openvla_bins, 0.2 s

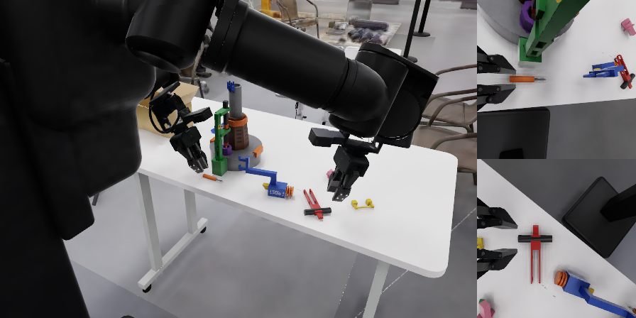R 255 87 934, -25 84 48, -13 -52 85, 33. L -116 23 1100, 44 86 25, -48 46 -75, 17. Camera 631, -1 -85 -52

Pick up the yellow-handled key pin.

128 128 128 128 128 128 80 132 136 130 128 128 128 40
